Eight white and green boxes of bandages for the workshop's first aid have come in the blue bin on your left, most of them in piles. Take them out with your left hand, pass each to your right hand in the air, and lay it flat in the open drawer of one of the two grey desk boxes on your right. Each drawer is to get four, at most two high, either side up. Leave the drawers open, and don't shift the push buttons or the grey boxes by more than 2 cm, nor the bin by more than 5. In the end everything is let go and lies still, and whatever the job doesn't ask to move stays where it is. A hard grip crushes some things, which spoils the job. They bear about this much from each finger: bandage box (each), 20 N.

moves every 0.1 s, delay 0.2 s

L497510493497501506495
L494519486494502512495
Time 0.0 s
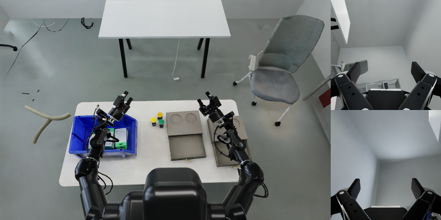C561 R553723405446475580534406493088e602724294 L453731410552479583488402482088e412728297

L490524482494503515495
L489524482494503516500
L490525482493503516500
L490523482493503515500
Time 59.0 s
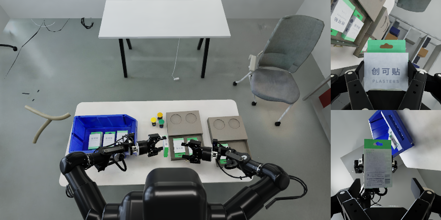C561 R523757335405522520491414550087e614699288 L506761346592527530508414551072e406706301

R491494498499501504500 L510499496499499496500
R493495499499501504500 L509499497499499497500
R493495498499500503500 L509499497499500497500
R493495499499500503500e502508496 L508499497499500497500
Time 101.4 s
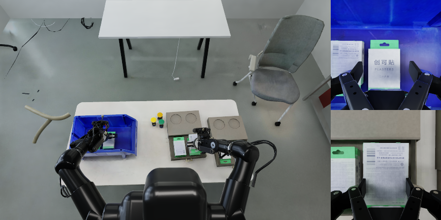C561 R553800358497595531400500491066e585690311 L409799370498593536600500506082e403699300

L497501499
L498501499
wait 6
R500503500 L500503501
R500506500 L500505501
R501508500 L500506502
R501509500 L501506502
R501509500 L501506502
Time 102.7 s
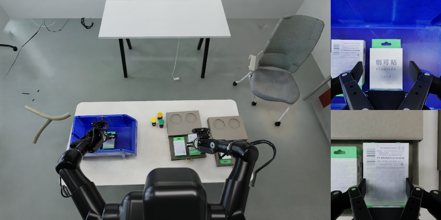C561 R552801358496595532400500490066e584690311 L408801370498593536600500506082e404700300

R502509500e492502503 L501506502
R502508500e492502503 L501506502
R502507501 L501507502
R501507501 L501507501
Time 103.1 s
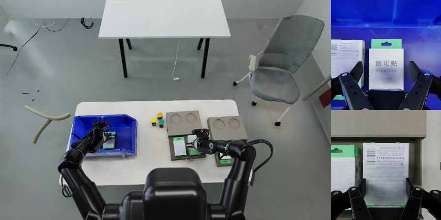C561 R552804358496595531400499490066e583692312 L408803370498593536600500506082e405701301

R502509499 L501507501
R502509500 L501506501
R502509500 L501506501
R502509500 L501507501
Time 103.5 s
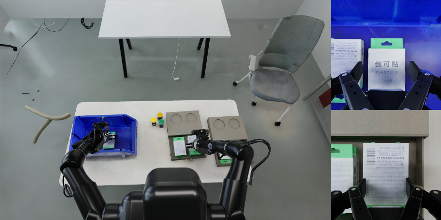C561 R552807359496595532400500490066e582694313 L408806370498593536600500506082e406704301

R501509499 L501507501
R501507499 L502506501
R502504499500500500515 L501504501
R502502500500500500515 L501504501
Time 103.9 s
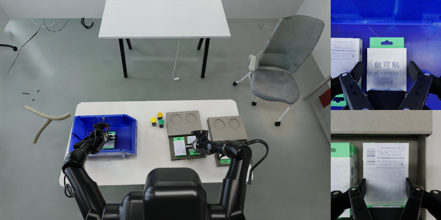C561 R552810359497595532400500490066e581696313 L407808370498593536600500506082e407706302

R502501500499501499510 L501504501
R503501500 L502504501
L502503501
L501503501
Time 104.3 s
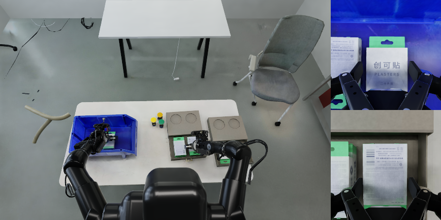C561 R552810359497595531400500490080e581696313 L407810370498593536600500506082e407707302

L501504501501500500495
L501504501501500500495
L501504500500501500495
L501503501500501500495
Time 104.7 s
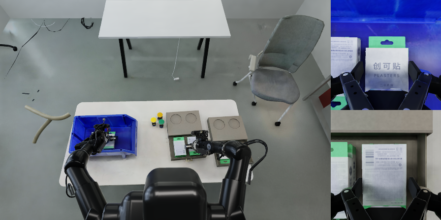C561 R553810359497595531400500491080e580697313 L407811370497593536600500507079e408708302

L501502501500500500495
L502501500500500500495
L501500500500500500495
L501500500500500499495
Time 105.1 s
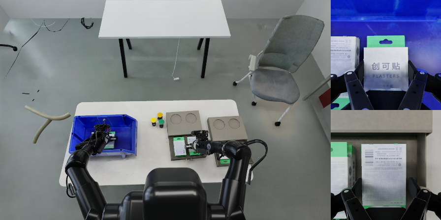C561 R553810359497595531400500491080e580697313 L407812370497593536600500506073e408709302

L501500500500500499495
L501500500500500500507
hold
hold
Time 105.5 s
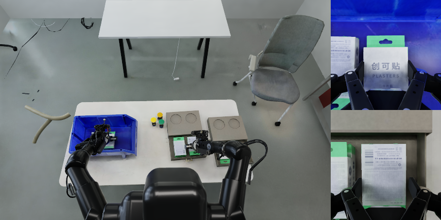C561 R553810359497595531400500491080e580697313 L408812370498593536600500506072e408709302

hold
R499486500 L504479500499499497500
R499472500 L507459499498499495500
R497472502500501505500 L507452503499497493500
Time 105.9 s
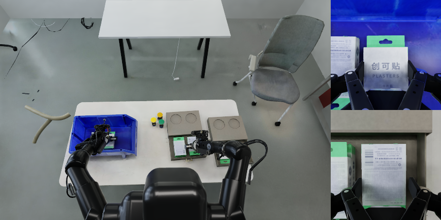C561 R553810358498595531400500491080e581696313 L408812370498593535600500506072e407708302

R496480500499502508500 L510458502499497491500
R497486499498503508500 L511465501499497491500
R495489499497503508500 L511465501499497491500
R495491499497503509500 L512465499498497491500
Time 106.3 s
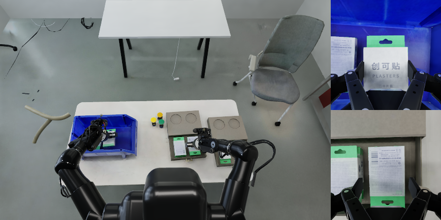C561 R551801358492595529400494493080e585690311 L413796369508594532599489509072e403697299

R496493501498503508500 L511466500499497491500
R497494500498503508500 L516469499498497490500
R495494498497503509500 L520470497497496488500
R496494498497503508500 L520473497498497489500
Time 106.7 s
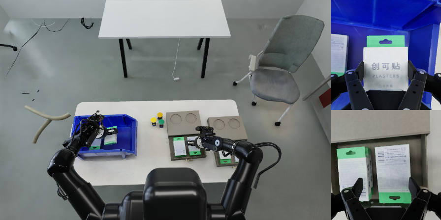C561 R549798357482595525402482497080e588689309 L418784368519594530596476514072e400691296

R494492497497503509500 L520478496498497489500
R492490496496504511500 L523481494497496489500
R492488495496505512500 L525484493497496489500
R491487495496505512500 L525485493498497488500
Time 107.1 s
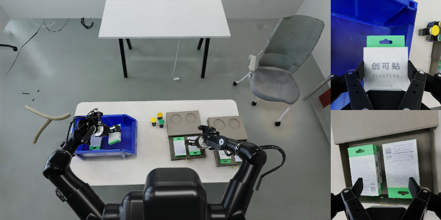C561 R546795355470593521405469502080e592689307 L428774366533590527590461520072e399688294

R490487493495504513500 L525488492497497488500
R489486492495504513500 L526490492497496488500
R491486494496505512500 L527492491497497489500
R489485493496504512500 L527493491497497489500
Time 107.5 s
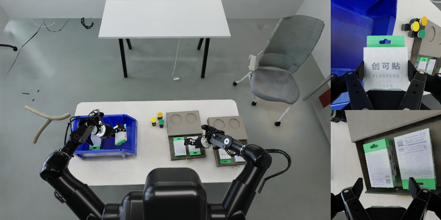C561 R541790353455588517412453510080e596689305 L439769363547584526580447527072e397687293

R488485491496504512500 L527495491497496489500
R488485491496504513500 L527496490497496489500
R488485491495504513500 L528497490497497489500
R489485491495504512500 L528497491497497488500
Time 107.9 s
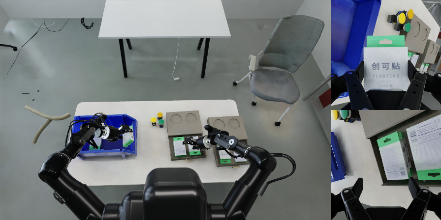C561 R537784350442580515422440519080e600689302 L450766359559577525569436533072e397687292

R488484491495504512500 L528497490497497488500
R488484491495504513500 L529498489496497489500
R487484491496504513500 L529498490496497489500
R488484490496504512500 L530498490497497489500
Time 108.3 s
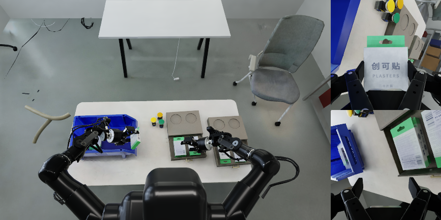C561 R531778346429569513435429527080e603690299 L462765356570567525556427539072e396689291

R487484490495504512500 L530498489497497489500
R488484490495504512500 L530497489497497488500
R488484490495504513500 L529497489496497488500
R488483490495504513500 L529498489496497489500
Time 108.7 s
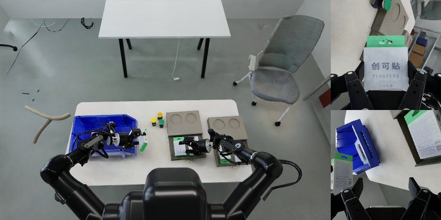C561 R526771343419557513450421536080e606691297 L474764352579556527541420544072e396692292

R487484490495504512500 L530498489497498489500
R487483490495504512500 L530498489497498488500
R488483490495504512507 L530498489496497488500
R488484490495504513507 L530498489496497489500
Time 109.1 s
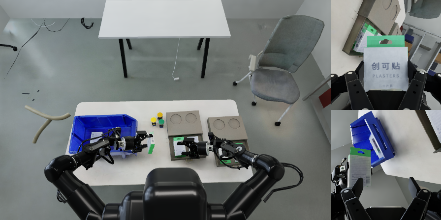C561 R521764339411543514467416544080e608693295 L486762349586543528526417549072e397697294

R493491494497503508506 L519499492498499493500
R494492494498502506500 L516499493498499494500
R492489495498503507500 L517498495498498493500
R492489494497503508500 L519498493498498493500
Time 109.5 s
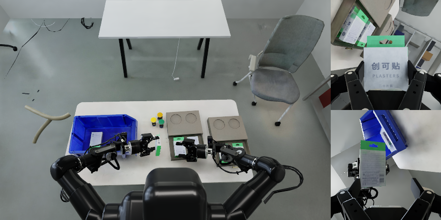C561 R517759336406531516481415550087e609695294 L495762346590533530513416553072e399702296

R496494496498501505500 L511500495499499496500
R497495497498501504500 L509499496499500497500
R496495497499501504500 L510499497499499496500
R495495496499501504500e504507495 L510499497499499496500
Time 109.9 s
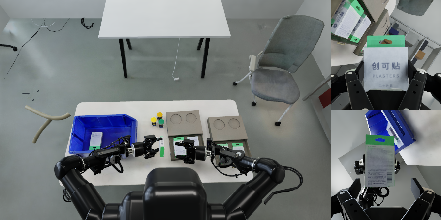C561 R515756334404523518490416553087e610696293 L501761344591526531505416554072e401706297

R496495496499501503500e504507495 L509500496499499497500
R498496497498501503500 L508499498499499497500
R497496498498501503500 L508499497499500497500
R497495498499501503500 L508499498499499497500
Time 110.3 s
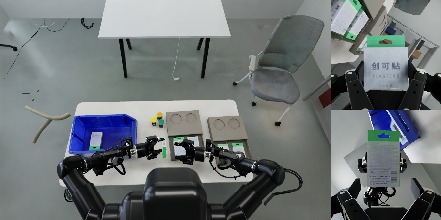C561 R513754333404519519494416555087e611698292 L504761343592522532501417556072e402708298

R497496497 L505499499
R498498498 L502500499
Re502504497
Re502504497
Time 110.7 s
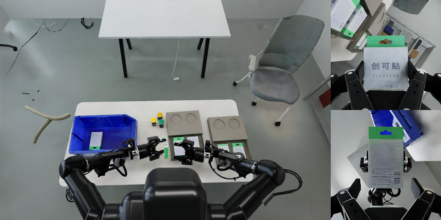C561 R512753332403516520497417556087e611699292 L506761342592520533498418557072e403710298

hold
hold
hold
hold
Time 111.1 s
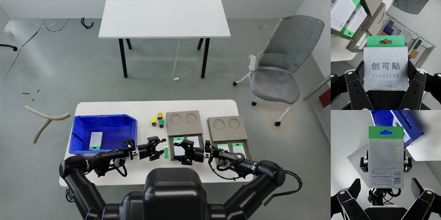C561 R512752332403516520498417556087e611700291 L506760342592520533497418557072e403710298

hold
hold
hold
hold
R493503502
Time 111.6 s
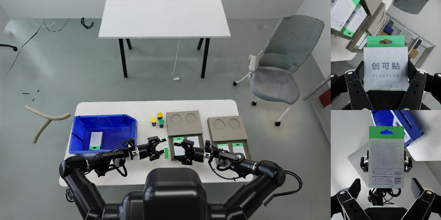C561 R512752332403516520498417556087e611700292 L507760342592520533497418556072e403710298

R486504503499501499500
R487503502
R488500501
R489501502
R489501502
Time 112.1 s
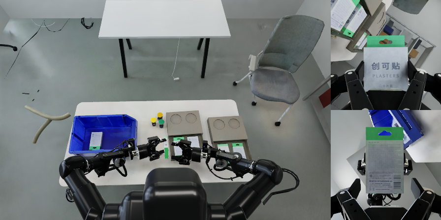C561 R508754333404517521497418557087e610701294 L507760342592520533497418556072e403710298

R491501503
R493501503
R493500503501500500495
R492500503501500500495
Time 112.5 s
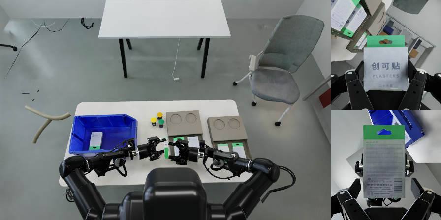C561 R505754334404517521497418557087e608702296 L507760342592520533497418556072e403710298

R494500502500500500495
R497500502500500500495
R499500501500500500495
R499499501500500500495
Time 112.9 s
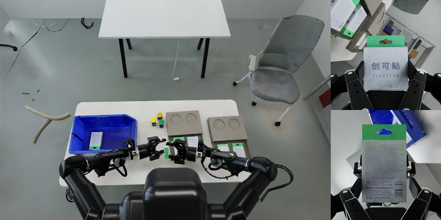C561 R502755334404517521497418556081e606703297 L507760342592520533497417556072e403710298

R499499501500500500495
R499499501500500500495
R499500500500500500495
R500500500500500500495
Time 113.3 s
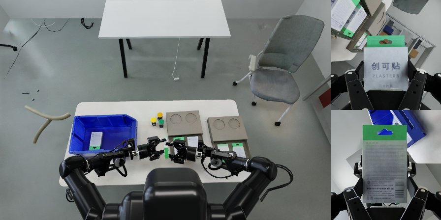C561 R502755334404518521497418557075e606703297 L506760342592520533497417556072e403710298

R500500500500500500495
R500500500500500500495
R500500500500500500495
R500500500500500500495
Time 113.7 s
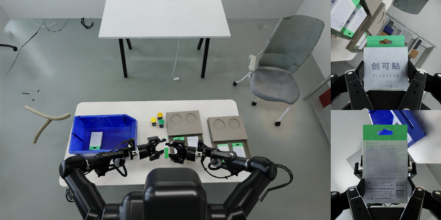C561 R502755335404518521497418556069e606703297 L506761342592520533497417556072e403710298

R500500500500500500495
R500500500500500500506 L500499500500500500516
L500499500500500500516
R514500497501499499500 L485498498501501502512
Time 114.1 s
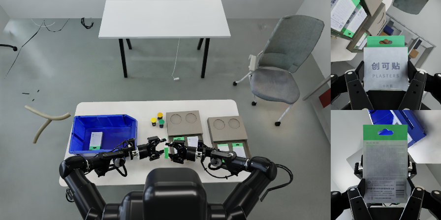C561 R502755335404518521497417556068e607703297 L506761342592520533497417556074e403710298

R527500495501499497506 L470497495501501503500
R530501498501500497500 L467498497501500504500
R529506500502499494500 L468501503502501508500
R531513503504498490500 L466503507504503511500
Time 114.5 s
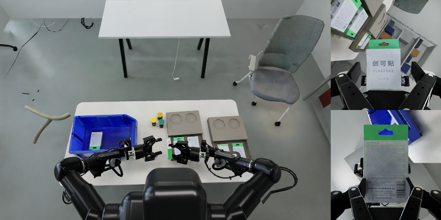C561 R508755333404519519495417556066e609701294 L500759341592521532500417556088e399707295

R526512505504499491500 L471503510504501510500
R526512505504498491500 L469504511504501510500
R529515503504497489500 L466505510504502512500
R525512505503499491500 L470504511504501510500
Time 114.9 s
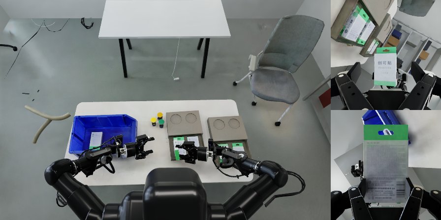C561 R518759333406529517483416551066e612697290 L489760342590532530512416552088e395700291

R524511504503498492500 L471502510504502510500
R528515503504497490500 L467505510504503513500
R525513505503499491500 L471503511504501510500
R525512504503498491500 L471502510504501510500
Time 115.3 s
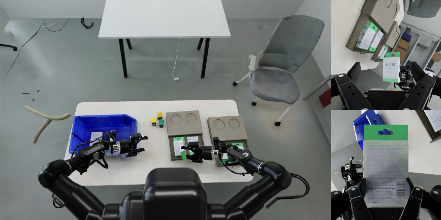C561 R528764334410540514470416546066e613695288 L477762345585544528527416547088e393696288

R529514503504497489500 L466505510504502512500
R524512504504498491500 L471503511503501510500
R524511504504498492500 L471503510503501510500
R528513503504497490500 L467504509504502512500
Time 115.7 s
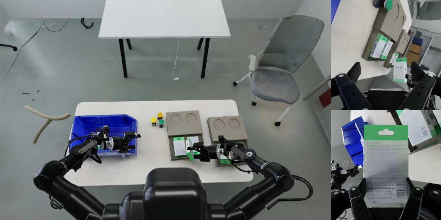C561 R538770335415552513457419540066e614693287 L465764349579555528541419542088e391692286

R524511504503499492500 L471503510504501510500
R523511503503498491500 L471503509503502510500
R527513503504497489500 L466505509504503512500
R523510504503498492500 L471503510504501510500
